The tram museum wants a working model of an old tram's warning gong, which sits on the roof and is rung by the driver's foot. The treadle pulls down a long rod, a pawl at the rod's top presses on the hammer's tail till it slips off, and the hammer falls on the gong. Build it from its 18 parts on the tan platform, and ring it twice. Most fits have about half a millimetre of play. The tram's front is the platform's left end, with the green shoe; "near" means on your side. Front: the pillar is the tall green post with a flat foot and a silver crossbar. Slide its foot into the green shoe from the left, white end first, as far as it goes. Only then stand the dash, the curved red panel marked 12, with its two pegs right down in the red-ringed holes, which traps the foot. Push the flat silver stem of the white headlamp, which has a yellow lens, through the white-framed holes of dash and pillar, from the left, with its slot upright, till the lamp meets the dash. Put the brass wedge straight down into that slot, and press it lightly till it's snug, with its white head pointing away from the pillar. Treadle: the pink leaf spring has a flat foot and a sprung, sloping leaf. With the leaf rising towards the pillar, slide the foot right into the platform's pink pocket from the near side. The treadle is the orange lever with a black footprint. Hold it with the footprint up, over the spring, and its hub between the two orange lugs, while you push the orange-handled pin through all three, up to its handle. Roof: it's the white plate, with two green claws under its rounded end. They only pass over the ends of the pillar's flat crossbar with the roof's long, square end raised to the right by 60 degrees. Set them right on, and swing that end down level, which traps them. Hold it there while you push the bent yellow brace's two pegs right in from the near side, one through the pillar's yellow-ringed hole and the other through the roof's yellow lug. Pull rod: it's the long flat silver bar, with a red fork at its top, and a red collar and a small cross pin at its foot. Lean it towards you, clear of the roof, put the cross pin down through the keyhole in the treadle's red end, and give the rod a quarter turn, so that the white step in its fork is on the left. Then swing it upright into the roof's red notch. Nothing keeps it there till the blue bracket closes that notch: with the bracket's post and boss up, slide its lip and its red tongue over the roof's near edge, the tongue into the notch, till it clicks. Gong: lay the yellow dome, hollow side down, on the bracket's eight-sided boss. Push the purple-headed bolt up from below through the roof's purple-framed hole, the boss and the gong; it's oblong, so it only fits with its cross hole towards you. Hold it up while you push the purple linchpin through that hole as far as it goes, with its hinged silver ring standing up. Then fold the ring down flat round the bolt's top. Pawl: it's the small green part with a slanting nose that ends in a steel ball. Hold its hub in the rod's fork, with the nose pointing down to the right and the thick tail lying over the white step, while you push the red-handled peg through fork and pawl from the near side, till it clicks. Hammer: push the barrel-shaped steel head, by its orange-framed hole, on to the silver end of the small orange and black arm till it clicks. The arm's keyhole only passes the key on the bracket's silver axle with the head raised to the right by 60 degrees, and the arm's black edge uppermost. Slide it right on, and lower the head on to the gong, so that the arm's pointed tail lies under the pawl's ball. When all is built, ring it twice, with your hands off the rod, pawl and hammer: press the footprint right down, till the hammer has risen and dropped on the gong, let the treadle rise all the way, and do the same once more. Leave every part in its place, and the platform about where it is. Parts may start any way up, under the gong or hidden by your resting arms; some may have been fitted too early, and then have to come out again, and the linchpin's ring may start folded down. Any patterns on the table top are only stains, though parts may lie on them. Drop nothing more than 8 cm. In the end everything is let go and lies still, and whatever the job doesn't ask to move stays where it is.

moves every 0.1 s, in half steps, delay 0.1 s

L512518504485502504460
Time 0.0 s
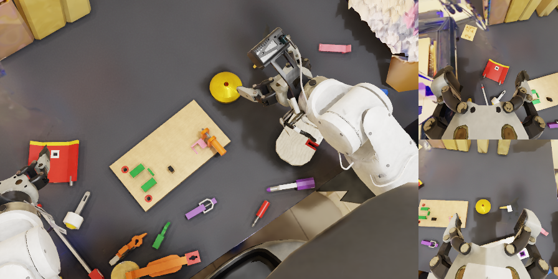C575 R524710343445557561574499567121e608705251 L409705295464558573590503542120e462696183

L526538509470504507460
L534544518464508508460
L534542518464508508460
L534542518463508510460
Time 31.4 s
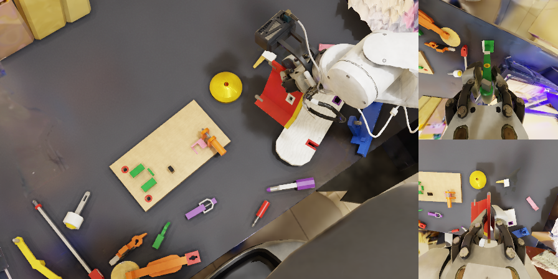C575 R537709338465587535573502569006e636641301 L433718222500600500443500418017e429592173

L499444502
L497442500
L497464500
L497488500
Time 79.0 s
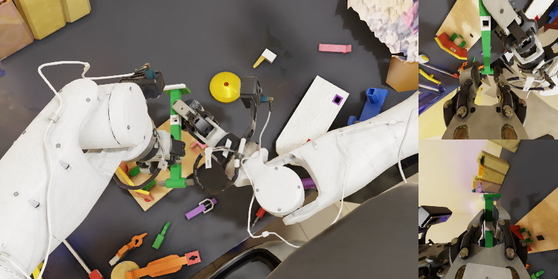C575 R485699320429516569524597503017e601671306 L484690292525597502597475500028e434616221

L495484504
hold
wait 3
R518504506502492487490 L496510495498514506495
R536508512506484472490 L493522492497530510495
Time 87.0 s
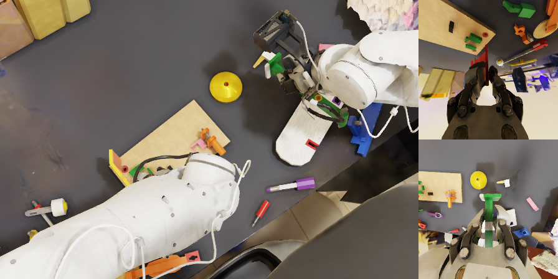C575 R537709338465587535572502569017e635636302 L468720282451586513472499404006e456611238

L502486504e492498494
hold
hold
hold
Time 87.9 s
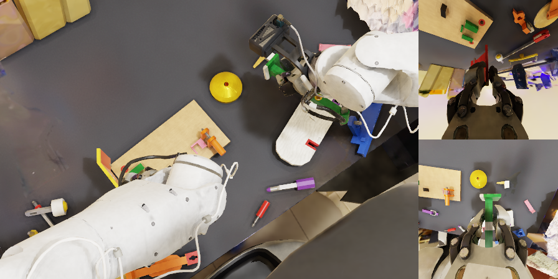C575 R536709337466587536565494576017e633635303 L459717280451586514472499404006e449608232

R493502490510478487490 L431488476
R490502493511480488490 L431490476
R490502493511480488490 L431490476
R491502488510478487490 L429488475
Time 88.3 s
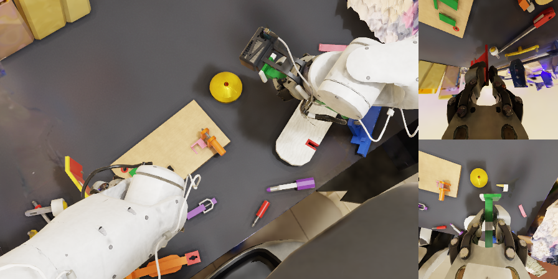C575 R534710336468587538552482583017e630634305 L446715275452586514471499404006e441605223

R492502491508480489490 L431488476
R493502492510480490490 L431488476
R493502492511480488490 L431490476
R492502491510480487490 L431490476e486478459
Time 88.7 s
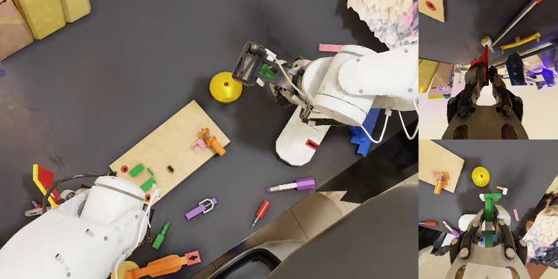C575 R533711335470586540538472588017e627632307 L432713271451586514471499404006e435603214

R492502491511478488490 L431488476e490474463
R492502491511478488490 L427484478
R493502490510480487490 L428488476
R490500493511480488490 L428488476503496500494
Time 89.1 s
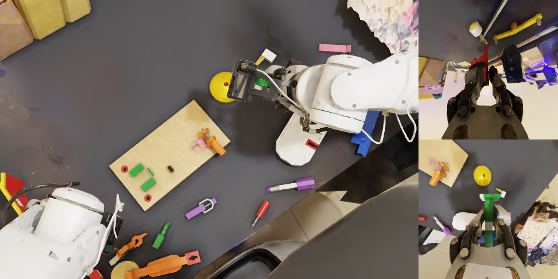C575 R532711333471586542523464590017e625631308 L420711267452586514471499404006e432600207

R489502492511480488490 L428488476e500474470
R490504490510480487490 L431488476e507470480
R485504486514476485490 L454488485
R482506487515472484490 L481494496
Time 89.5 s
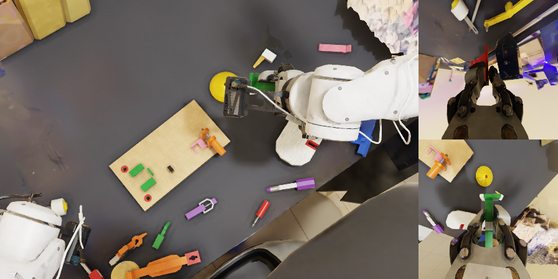C575 R529711332472585545504454589017e619629311 L407709262452586514472500404006e431596201

R479508482515468484490 Le516484515
R478508483516470482490 Le520480520
R476508479516470482490 L496496499
R471508478516468482490 L496498499
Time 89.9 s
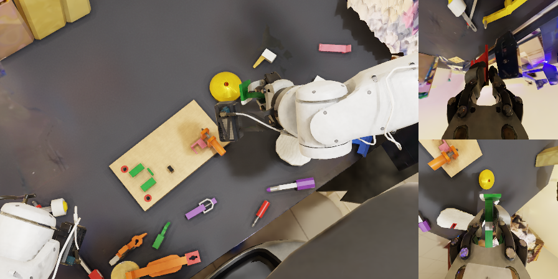C575 R525713329472583548482446582017e612627313 L407709263452586514472500404006e433594202

R471512478516468482490
R468512479516470482490 Le518486516
R467514478516470482490 Le518484519
R465514476516470482490 L497498498
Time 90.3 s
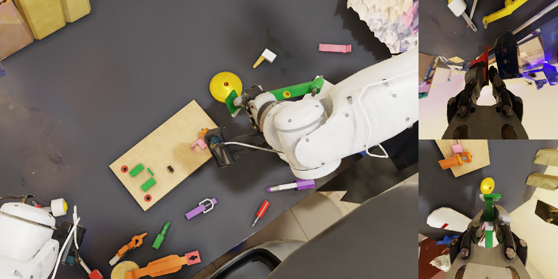C575 R518715324471581551454441567017e599624315 L406709263451586514472500404006e434593203

R467516478516470482490
R465514476516470482490
R465514476516470482490
R465514476516470482490 Le513490512
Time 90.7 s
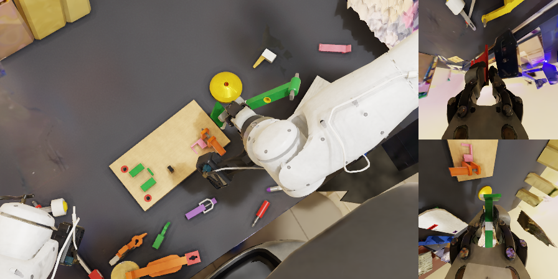C575 R511717320470578554434442548017e586622315 L406709263451586514473500404006e435592204

R465516476516470482490 Le515490514
R464516475516468482490
R459518474516470482490e424492481
R456518472516470482490e421494476
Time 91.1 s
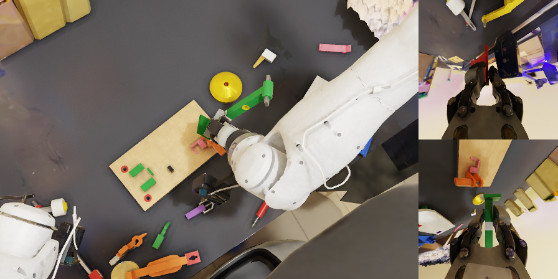C575 R504720316468576556420446528017e574621314 L406709263451586514473500404006e436591205

R450518470518468483490
R446518469518470483490
R445522464516470482490
R440522463516470482490
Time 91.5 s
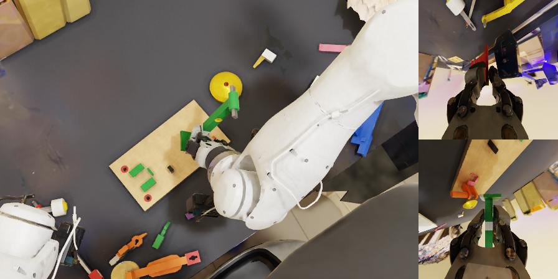C575 R492724309465574557410457500017e558621307 L406709263452586514473500404006e436591205

R440524463516470482490
R440524463516468485490
R440524463516468485490 Le508494509
R442524464516470482490 Le508494509
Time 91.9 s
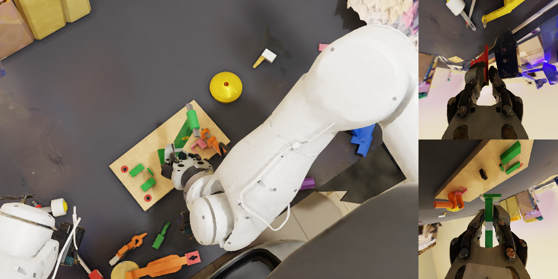C575 R480728302461572557408470475017e545624299 L407709263452586514473501404006e437591206

R439524465515470484490
R439524465516470485490
R445522466516472485490
R453518470512476487490e480538483
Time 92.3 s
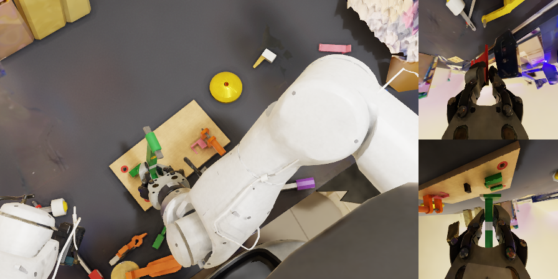C575 R468733295457571557413485453017e536628291 L406709262452586514473500404006e437590206

R461514478510482490490e494542498
R482512487502492497490
R485508486502492497490
R482508487504492495490
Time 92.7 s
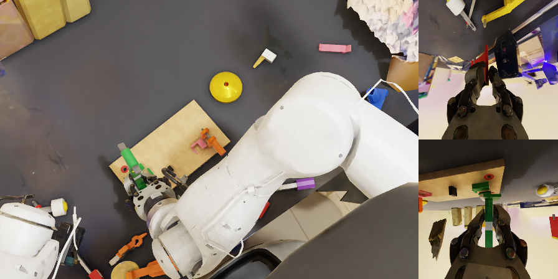C575 R463735292456570556418493444017e533633289 L406709263452586514473500404006e438590206

R480508487505492496490e496522495
R484506491505492496490e502524501
R489508492502494497490
R488506493502494497490
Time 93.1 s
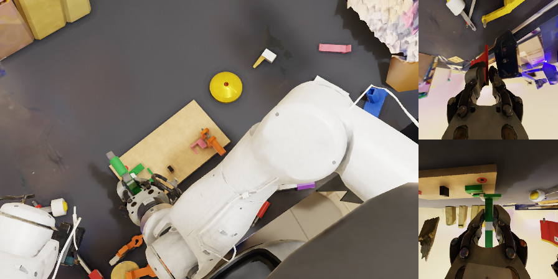C575 R460736290455570556421497439017e532636287 L406709263452586514473500404006e438590206

R489504492502494497490
R489504492502494497490
R491504496
R496502499e503512502
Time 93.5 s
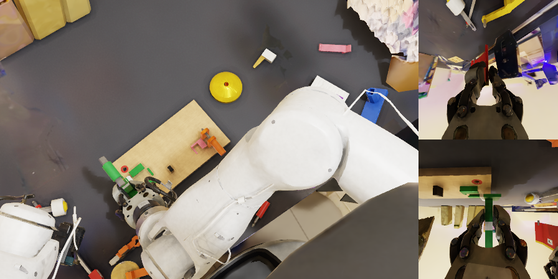C575 R458736288454570555423499436017e531636286 L406709263452586514473500404006e438590206

Re504510505
hold
hold
hold
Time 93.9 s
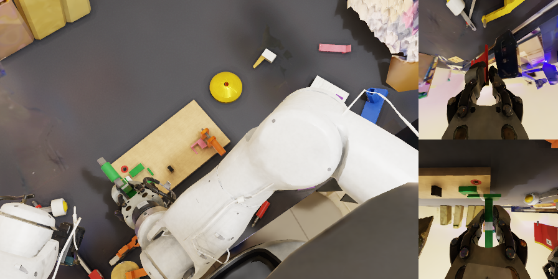C575 R457737288454570555423500436017e531637286 L406709263452586514473500404006e438590206

R500506500
R500512500
R502512501
R503512502
R503512502
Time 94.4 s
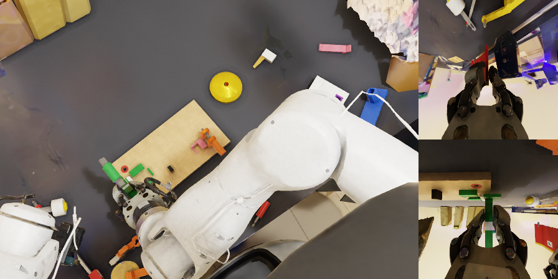C575 R458739289454570555423500436017e532638286 L406709263452586514473500404006e438590206

R508508506
R511504508
R508500509e509508512
R508500509e509508512
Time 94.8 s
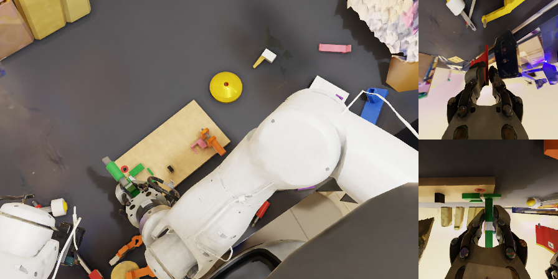C575 R459740290454570555423500436017e532639287 L406709263452586514473500404006e438590206

R510500507
R500500500
R500500500
hold
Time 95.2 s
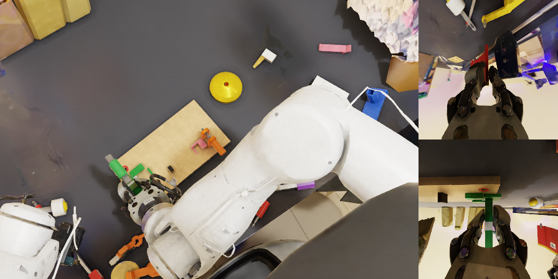C575 R459740290454570555423500436017e533640289 L406709263452586514473500404006e438590206

hold
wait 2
R505500504
R510500507
R508500506
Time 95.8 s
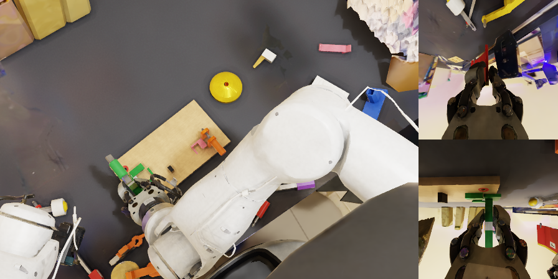C575 R460740291454570555423499436017e534640289 L406709263452586514473500404006e438590206

R507500508
R508500509
R508500509
R500500500
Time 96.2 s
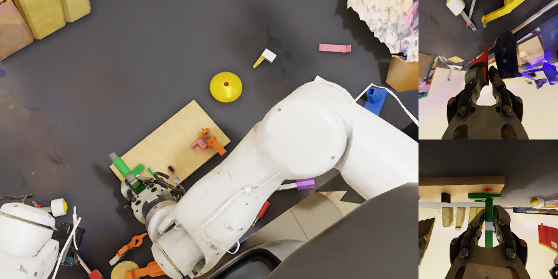C575 R462740292454570555423499436017e534639290 L406709263452586514473500404006e438590206

R500500500
hold
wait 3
R505500504
R508500509
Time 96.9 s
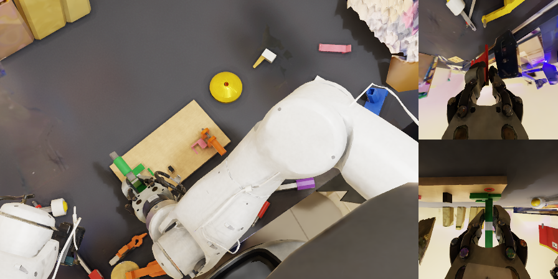C575 R462740292454570555423499436017e534639290 L406709263452586514473500404006e438590206

R508500509
R508500509
R511500508
R510500507
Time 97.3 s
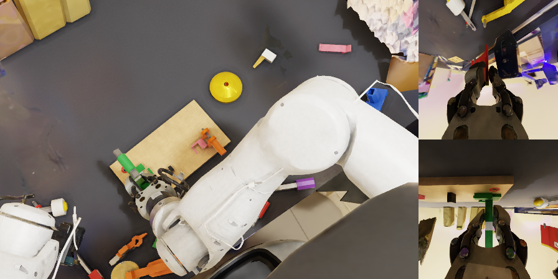C575 R464740293454570555423499436017e535638291 L406709263452586514473500404006e438590206

R508500509
R500500500
R500500500
hold
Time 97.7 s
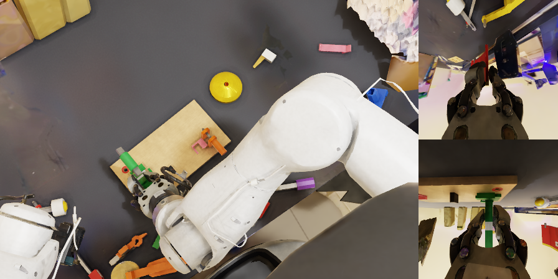C575 R464740294454570555423499436017e536638292 L406709263452586514473500404006e438590206

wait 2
R502500501
R505500504
R508500506
R508500509
